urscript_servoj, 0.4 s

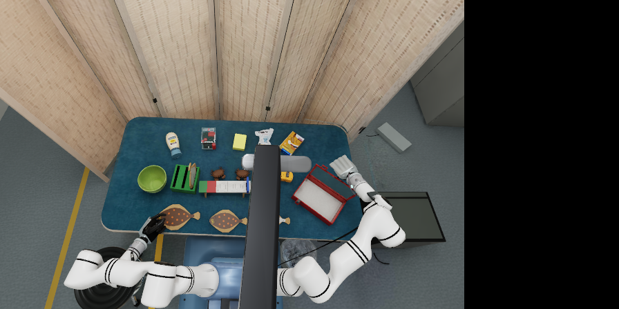R joints 48 -46 -12 -69 -99 41 20, 463 -502 203, -7 -13 -99, 92 39 -11, 19, tips -30 84 133, -35 118 132, -30 80 72, -46 84 67, -64 89 60. L joints -10 -70 13 -84 99 66 -120, 257 330 138, 64 -58 50, 67 11 -73, 23, tips 34 81 133, 39 120 131, 32 81 71, 49 85 65, 65 90 57. Camera 4 31 1297, 45 -1 -89, 2 -100 2
servoj([0.8355, -0.8084, -0.2160, -1.2014, -1.7199, 0.7159, 0.3466]) # right
rq_move(205) # right
set_thumb([-0.030, 0.084, 0.133]) # right
set_index([-0.035, 0.118, 0.132]) # right
set_middle([-0.030, 0.080, 0.072]) # right
set_ring([-0.046, 0.084, 0.067]) # right
set_little([-0.064, 0.089, 0.060]) # right
servoj([-0.1674, -1.2274, 0.2238, -1.4724, 1.7322, 1.1492, -2.0895]) # left
rq_move(194) # left
set_thumb([0.034, 0.081, 0.133]) # left
set_index([0.039, 0.120, 0.131]) # left
set_middle([0.032, 0.081, 0.071]) # left
set_ring([0.049, 0.085, 0.065]) # left
set_little([0.065, 0.090, 0.057]) # left

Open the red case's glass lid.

servoj([0.8678, -0.8834, -0.2812, -1.0122, -1.8288, 0.7566, 0.5517]) # right
rq_move(255) # right
set_thumb([-0.030, 0.083, 0.133]) # right
rq_move(182) # left
set_thumb([0.034, 0.082, 0.133]) # left
